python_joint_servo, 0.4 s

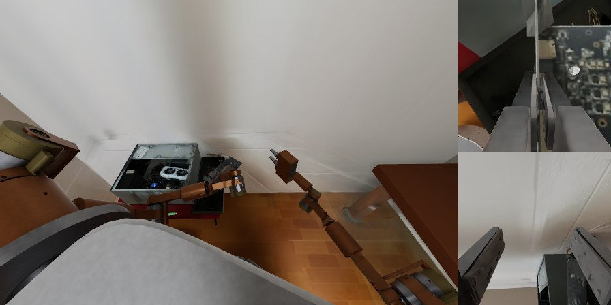R joints 135 -95 -118 -48 137 14 -29, 704 41 276, 64 76 -10, -4 -10 -99, 44. L joints 58 102 -50 -81 14 120 -123, 477 299 183, 16 54 -83, 96 -28 1, 2. Base. Head 23 49. Camera 114 22 919, 60 28 -75, 38 -92 -4
right.servo_j([2.349, -1.667, -2.063, -0.833, 2.393, 0.249, -0.503])
right.gripper.move(0.044)
left.servo_j([1.011, 1.786, -0.865, -1.416, 0.248, 2.102, -2.148])
left.gripper.move(0.002)
base.move(0.000, 0.000, 0.000)
head.move(0.398, 0.851)

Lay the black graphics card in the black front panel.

left.servo_j([1.022, 1.800, -0.878, -1.394, 0.237, 2.132, -2.241])
left.gripper.move(0.000)
